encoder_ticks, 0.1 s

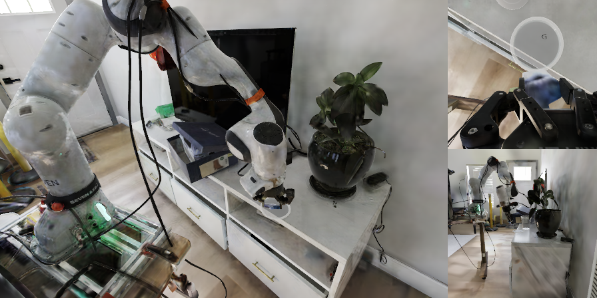R joints -25 43 -32 -117 74 143 55, 333 -473 600, 30 3 -95, 20 -98 4, 54. Camera -203 -629 1168, 73 45 -52, 48 -88 -9
1764,2541,1688,718,2887,3680,2673,54

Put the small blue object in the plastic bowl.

1889,2479,1614,710,2718,3670,2842,13
